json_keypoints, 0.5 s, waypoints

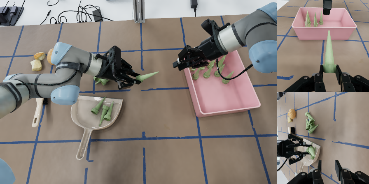R 548 -148 214, -1 71 -71, 2 -71 -71, 32. L 533 13 150, 2 -77 -63, -100 -6 5, 30. Camera 177 -14 797, 42 3 -91, -2 -100 -5
{"right": {"points": [548.2, -232.9, 299.2, 547.0, -129.6, 232.7, 548.0, -166.6, 195.8]}, "left": {"points": [530.8, 105.5, 226.6, 507.9, 11.2, 151.7, 557.9, 14.3, 149.3]}}

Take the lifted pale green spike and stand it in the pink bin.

{"right": {"points": [540.8, -199.3, 301.1, 540.4, -88.1, 249.0, 540.4, -119.8, 207.5]}, "left": {"points": [540.0, 96.4, 226.7, 530.5, 0.5, 154.4, 550.8, 0.6, 154.5]}}
